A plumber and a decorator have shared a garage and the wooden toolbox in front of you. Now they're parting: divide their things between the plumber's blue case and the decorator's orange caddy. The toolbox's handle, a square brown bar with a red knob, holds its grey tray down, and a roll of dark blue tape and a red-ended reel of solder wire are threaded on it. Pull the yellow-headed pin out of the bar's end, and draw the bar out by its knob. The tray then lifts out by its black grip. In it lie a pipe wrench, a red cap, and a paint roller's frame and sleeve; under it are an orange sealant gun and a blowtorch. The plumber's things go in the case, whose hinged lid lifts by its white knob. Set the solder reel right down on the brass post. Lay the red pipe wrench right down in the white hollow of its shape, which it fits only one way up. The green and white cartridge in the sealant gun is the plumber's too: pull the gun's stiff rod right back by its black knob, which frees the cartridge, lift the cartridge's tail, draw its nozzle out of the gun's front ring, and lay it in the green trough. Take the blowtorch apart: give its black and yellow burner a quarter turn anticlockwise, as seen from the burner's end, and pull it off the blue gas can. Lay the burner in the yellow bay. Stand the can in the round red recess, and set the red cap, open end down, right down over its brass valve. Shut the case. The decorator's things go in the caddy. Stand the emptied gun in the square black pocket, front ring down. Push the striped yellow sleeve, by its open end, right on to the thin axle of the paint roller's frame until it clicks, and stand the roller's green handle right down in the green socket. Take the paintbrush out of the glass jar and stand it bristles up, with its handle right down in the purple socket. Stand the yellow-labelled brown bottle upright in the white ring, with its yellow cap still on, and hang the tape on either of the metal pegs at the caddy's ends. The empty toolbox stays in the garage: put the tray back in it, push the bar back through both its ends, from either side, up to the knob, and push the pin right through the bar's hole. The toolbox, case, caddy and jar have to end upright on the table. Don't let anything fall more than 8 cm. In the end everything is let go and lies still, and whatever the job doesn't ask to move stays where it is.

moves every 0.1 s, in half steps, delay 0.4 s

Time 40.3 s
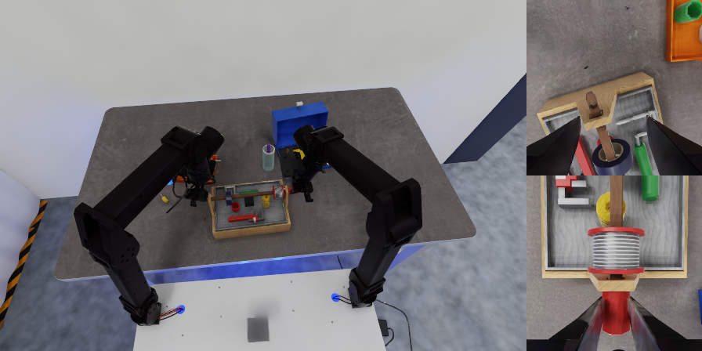C557 R524690362469595496487500599021 L456680358494599513514488598054

R502504500 L521506494493490491500
R502504500 L514510497493492493505
R502504500 L514512497493492493505
R502504500 L514512497493492491500
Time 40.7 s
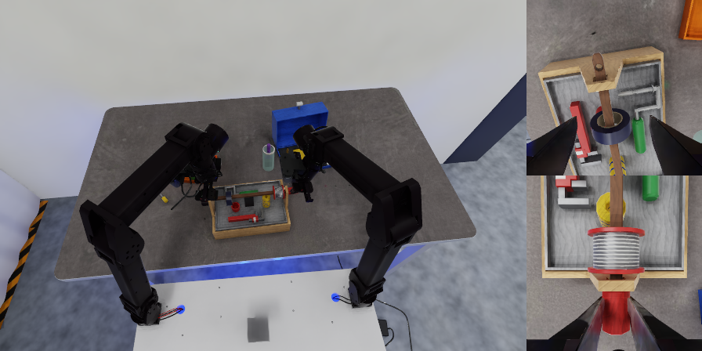C557 R524690362469595496487500599021 L465679356507600507500493600059

R502504500 L512514497495492494500
R502504500 L510514495494492496500
R502504500 L512514495494492496500
R502504500 L512514495493492493500
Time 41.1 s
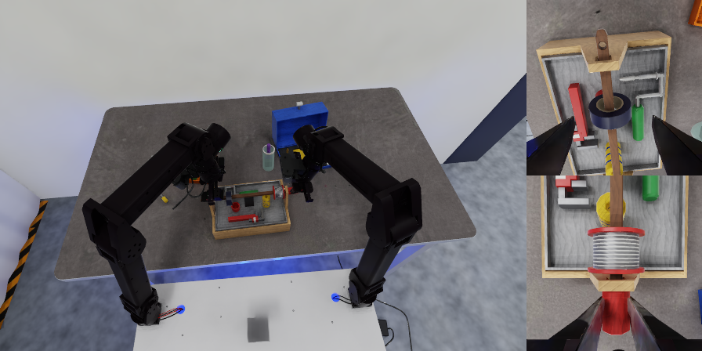C557 R524690362469595496487500599021 L469680356513599506494495600063

R502504500 L506512495494496498500
R502504500 L500508494
R502504500 L497508494
R502504500 L495508494
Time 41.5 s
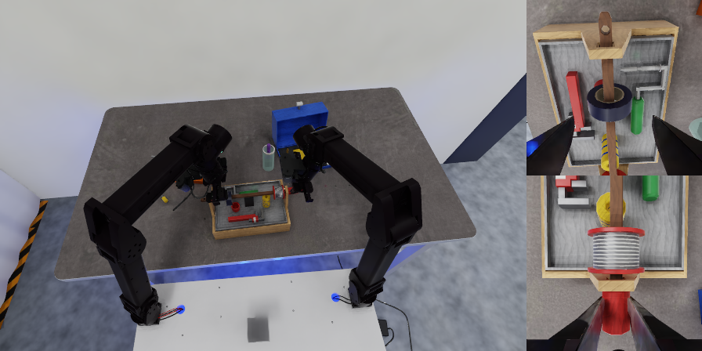C557 R524690362469595496487500599021 L472681356518598505489497599064

R502504500 L494508496
R502504500 L494508496
R502504500 L494506496
R502504500 L496504496
R502504500 L496502498
R502504500
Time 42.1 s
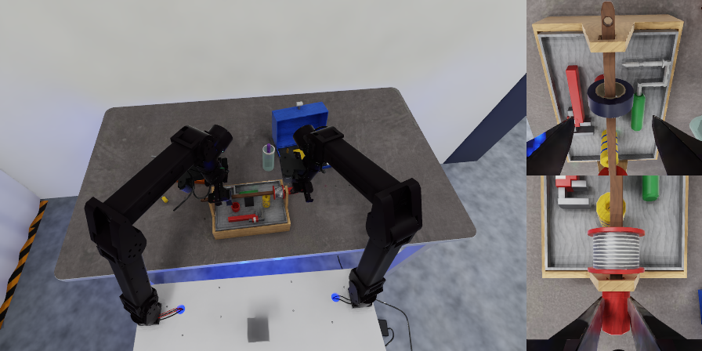C557 R524690362469595496487500599021 L473682356519598505488498599064

R502504500
R502504500
R502504500
R502504500
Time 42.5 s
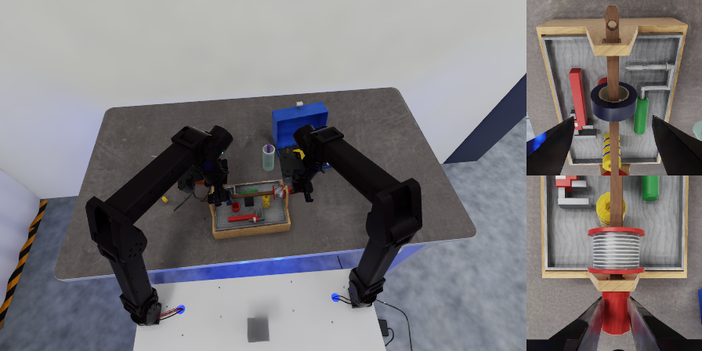C557 R524690362469595496487500599021 L472683356518598503488499599064

R502504500 L502520500
R502504500 L506534502
R502504500 L508532505
R502504500 L509526507
R502504500 L510522505
R502504500 L510518505
R502504500 L508516503
R502504500 L506514502
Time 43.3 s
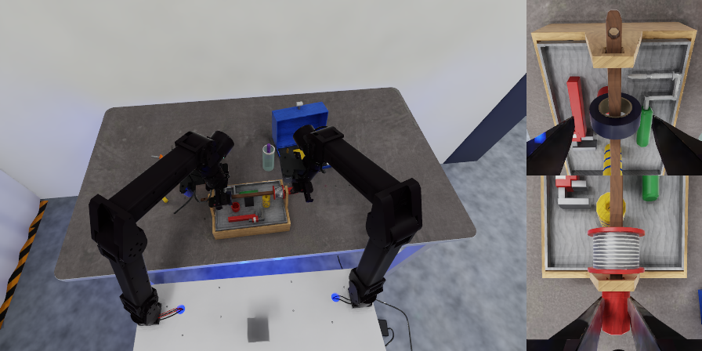C557 R524690362469595496487500599021 L472688355518598502488500599064

R502504500 L506514502
R502504500 L508514505
R502504500 L508514503
R502504500 L506508502500498498460
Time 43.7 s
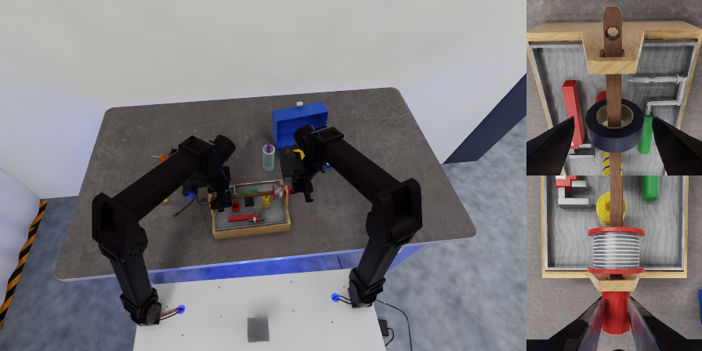C557 R524690362469595496487500599021 L473692356518598503488500599064

R502504500 L506502502500498498460
R502504500 L506500502500500498460
R502504500 L504500502500500498460
R502504500 L504498502500500498460
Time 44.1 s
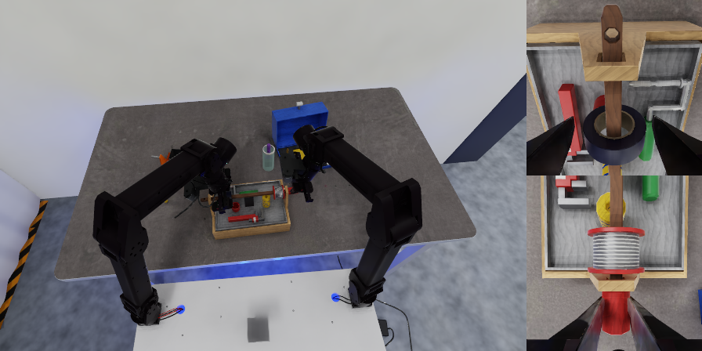C557 R524690362469595496487500599021 L473694356518598503488500599057

R502504500 L504498502500500498460
R502504500 L504498502
R502504500
R502504500
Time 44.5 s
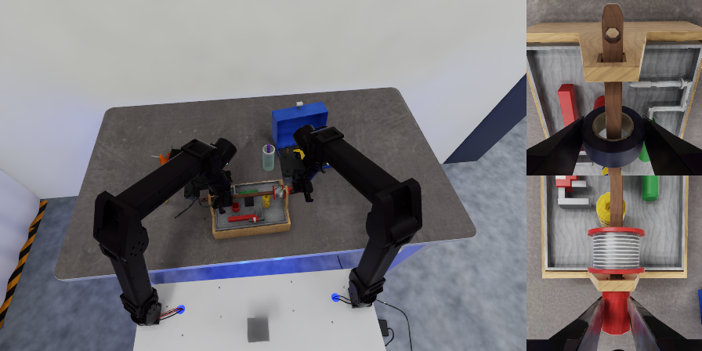C557 R524690362469595496487500599021 L473695356518598503487500599047

R502504500
R502504500
R502504500
R502504500
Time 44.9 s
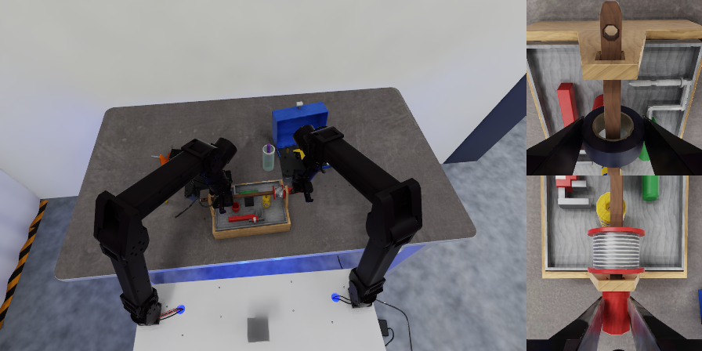C557 R524690362469595496487500599021 L474695356518598502487500599047

hold
R502504500
R502504500
R502504500
R502504500
R502504500
R514502501 L500496500
R528500502 L500492500
R556502507 L500494498
R584502509502500494490 L498500496
R599502512503500490490 L498500496
R603502511503500488490
R572500506503498488490
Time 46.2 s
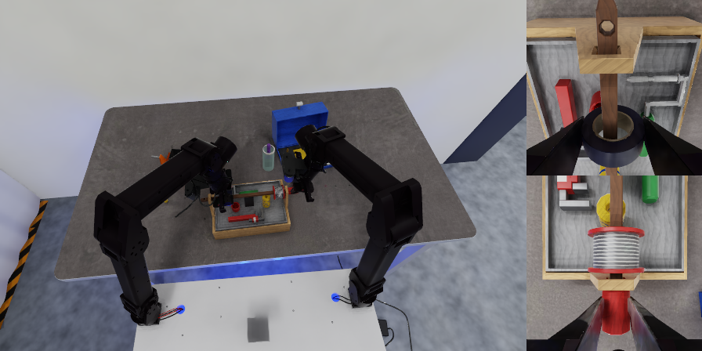C557 R525690363465594495487500599022 L474694357519598503487499599047

R570498506505496488490
R580498509505496490490
R570496508503498490490
R536496503503496492490 L488476499
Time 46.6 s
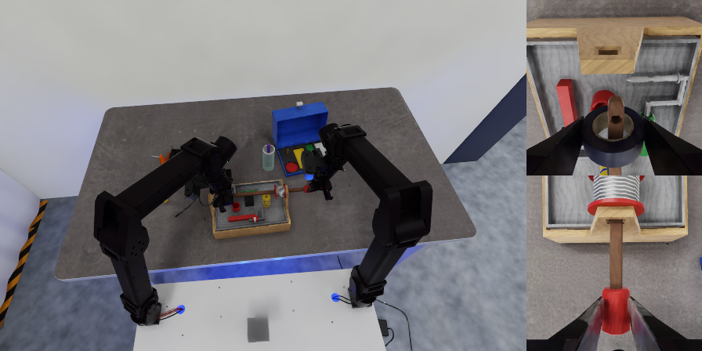C557 R537690364464593495489501599022 L474693357519598503487499599047

R514494501502496494490 L476452500
R512494501502498494490 L477462532512504499490
R512494501502498494490 L483490561520508500490
R512494501502498494490 L491508565520508500490
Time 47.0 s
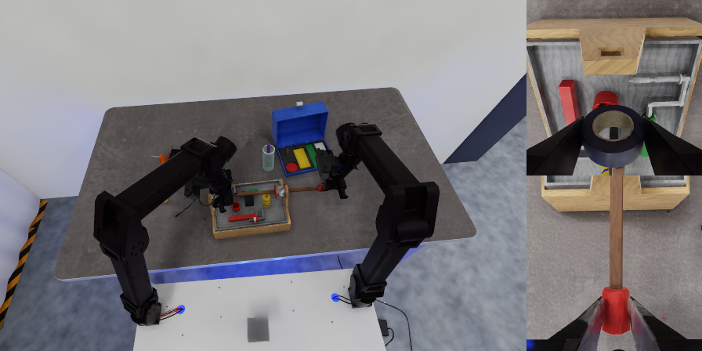C557 R549691366466594495489501599022 L474693356519598502487500599047

R512494501502498494490 L502514570522508500490
R510496501 L512516575524508500490
R506496499 L513518579524508498490
R504498498 L511518581526508498490
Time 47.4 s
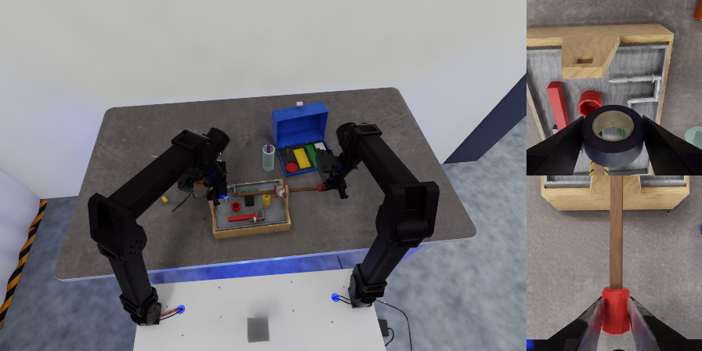C557 R549691366466594495488501599022 L470688360519598507488496599047

L513518583528510498490
L513518579526510498490
L505520581526510498490
L499522580528510498490
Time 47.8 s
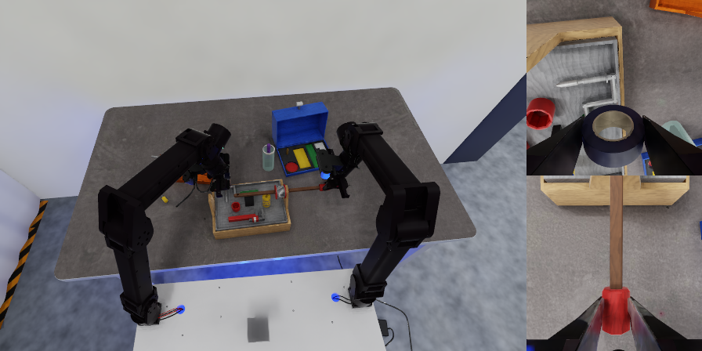C557 R550691366468595496488500599022 L472692374520596519493483598047

L496522574528510498490
L498514550520508500490
L493514540516506499490
L487516535514506499490
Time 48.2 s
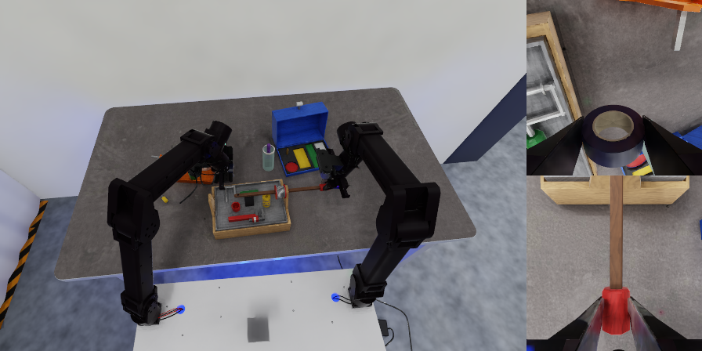C557 R550690366468595496488500599022 L473697387523592530498469595047

L485518533514506499490
L490514527512508497490
L496508524512508497490
L496506524510506499490
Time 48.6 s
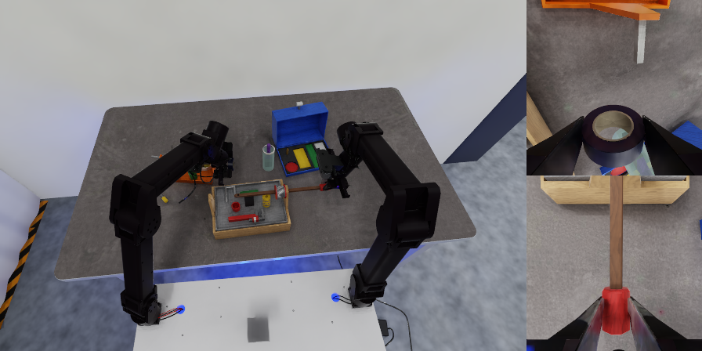C557 R550690366469595496488500599022 L472700395525589539501459591047

L496508522510504499490
L494508520510504499490
L494508520508506497490
L499504518508506499490
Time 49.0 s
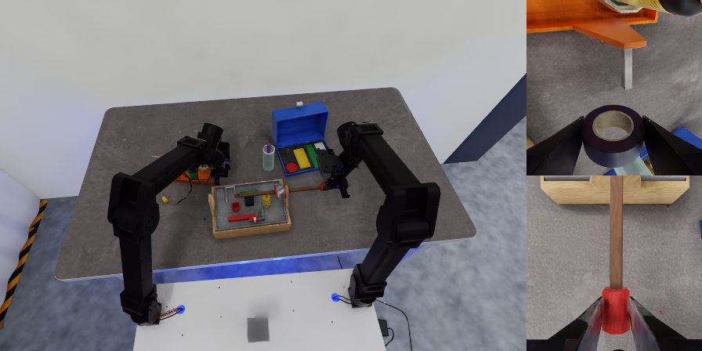C557 R550690366469595496488500599022 L469703398526586543503455589047

L501502512506504499490
L503500508
L503498508
L503498508
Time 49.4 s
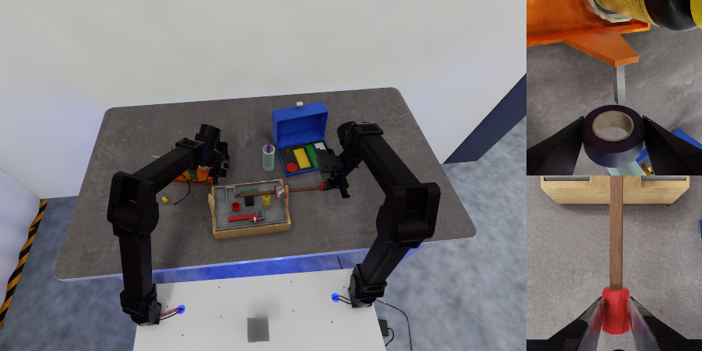C557 R550690366469595496488500599022 L468704400527585545504452588047

L503498508
L501500506
L500500504
hold
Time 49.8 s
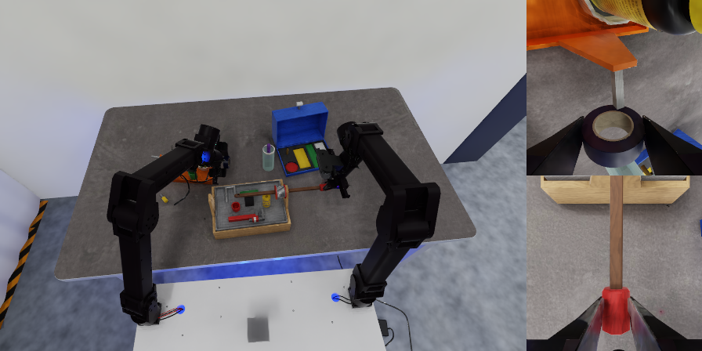C557 R550690366469595496488500599022 L467705401528584546505451587047

hold
hold
L488500501501502490490
L472502502500504480490
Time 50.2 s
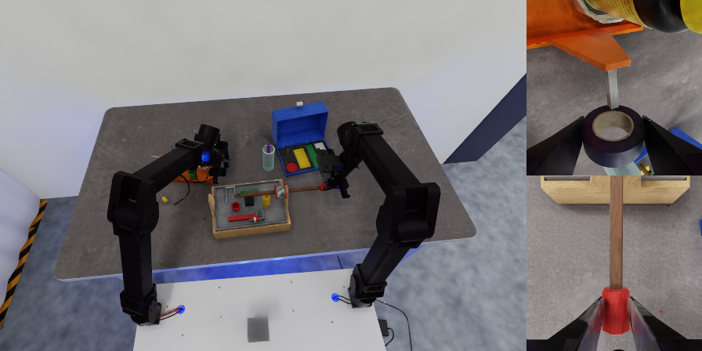C557 R550690366469595496488500599022 L468705402529583547505450586047

L464500503499504484490
L465494507503502490490
L486494501502504496490
L486496501
L484498501
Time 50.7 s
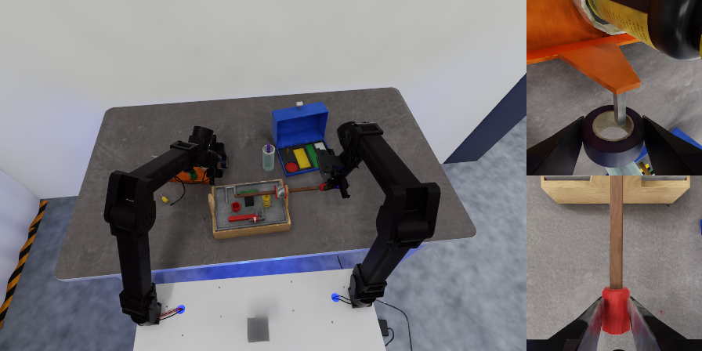C557 R550690366469595496488500599022 L464706402535582546502451587047

L482498501
L486498501
L492496499
L496502498
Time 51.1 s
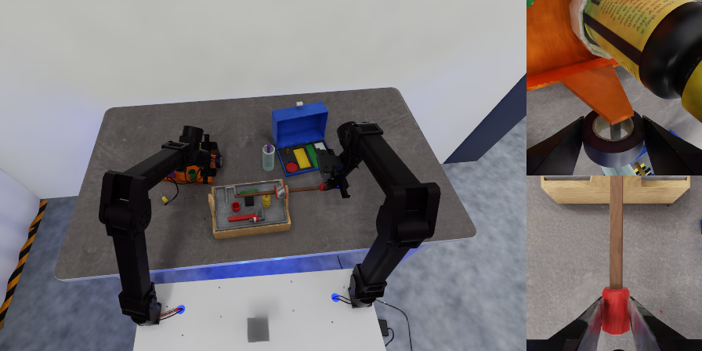C557 R550690366469595496488500599022 L460706403538581546502450587047

L496508498
L496508500
L496506500500500500516
L498504500500500500516
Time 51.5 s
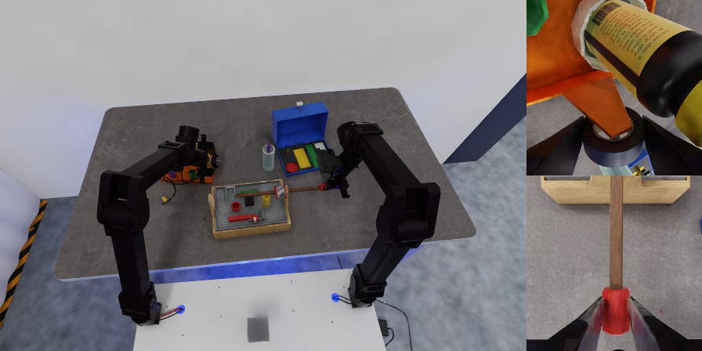C557 R550690366469595496488500599022 L457707403538581546502450587047

L498504498500500500514
hold
hold
hold
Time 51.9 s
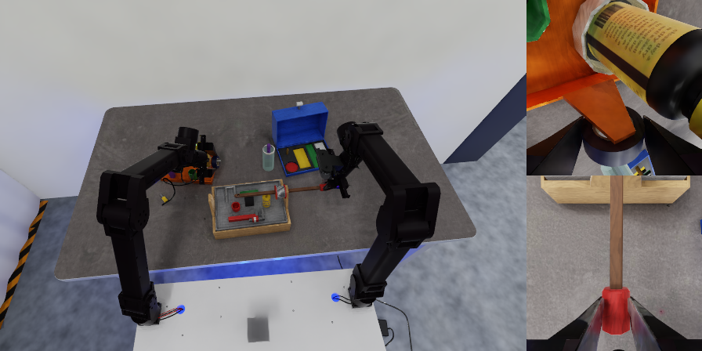C557 R550690366469595496488500599022 L457708403538580546502449586054

hold
hold
hold
hold
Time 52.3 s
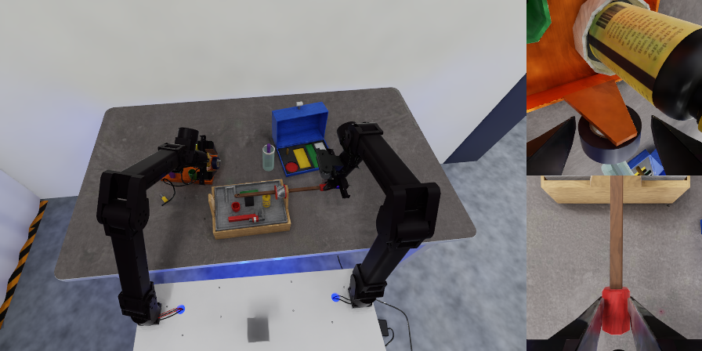C557 R550690366469595496488500599022 L457708403538580546502449586062

hold
L491474489
L482450478
L493430469496498498500
L507428462490500497500
L539444461485500493500
L561460461481500490500
L569472464479498490500
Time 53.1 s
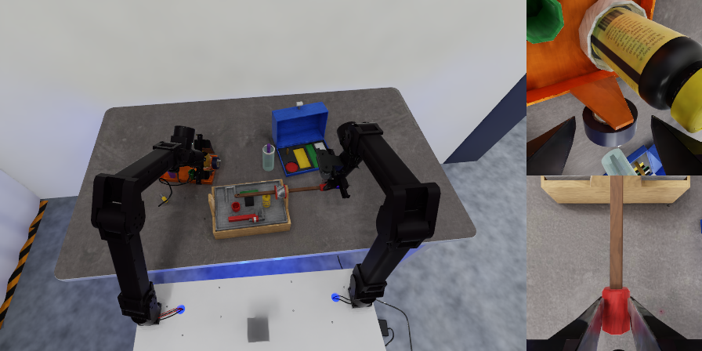C557 R550690366469595496488500599022 L455703400538580546502450586062

L567474461479498488500
L566478459479496488500
L564478459479496488500
L564478457481496488500
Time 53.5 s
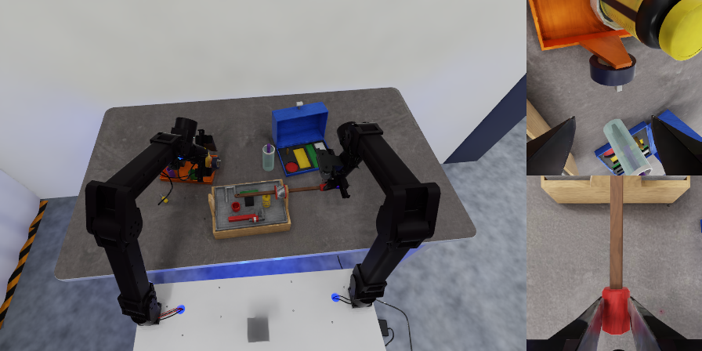C557 R550690366469595496488500599022 L461692394540583540500457590062

L564480455481496488500
L562480453481496490500
L564476453483496489500
L562480449483496489500
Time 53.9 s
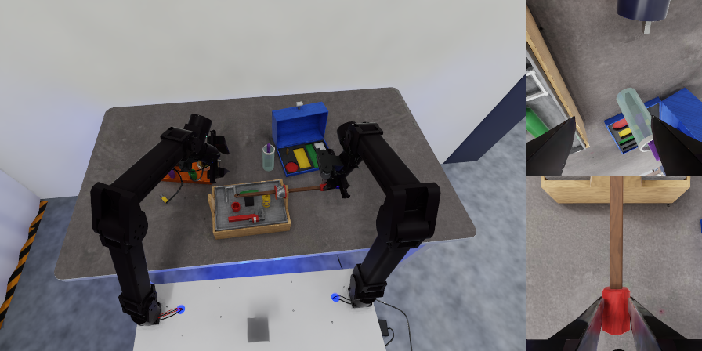C557 R550690366469595496488500599022 L472688388544584532497466594062

L560482451483496489500
L562484451483496489500
L560486449483496489500
L558488451483496491500
